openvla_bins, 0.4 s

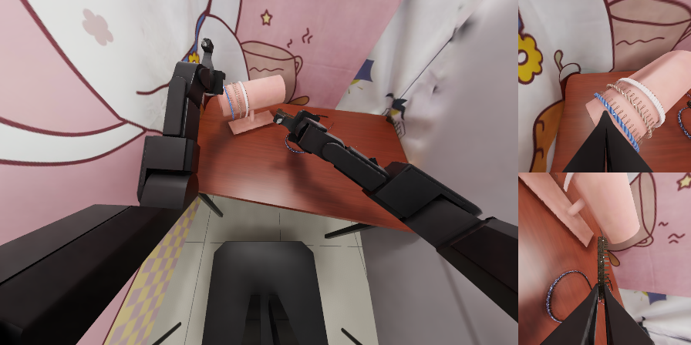R 136 -189 540, -8 -57 82, 38 -78 -50, 8. L -150 -329 549, 19 -38 90, 97 21 -12, 0. Base. Camera 523, 0 -50 -87

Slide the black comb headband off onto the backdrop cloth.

63 172 133 155 158 82 0 128 128 128 128 128 128 0 128 128 128
